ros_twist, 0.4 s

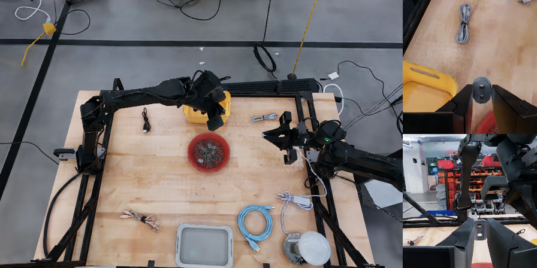R 51 -202 239, 2 99 14, 100 -2 0, 8. L 171 -57 193, 17 -64 -75, -96 -27 1, 12. Camera -311 7 1015, 43 1 -91, 2 -100 0

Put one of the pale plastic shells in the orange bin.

right_twist: {linear: {x: 0.002, y: -0.001, z: 0.000}, angular: {x: 0.06, y: -0.03, z: 0.01}}
right_gripper: {position: 0.000}
left_twist: {linear: {x: 0.200, y: 0.128, z: -0.157}, angular: {x: 0.64, y: 0.25, z: 0.50}}
left_gripper: {position: 0.000}
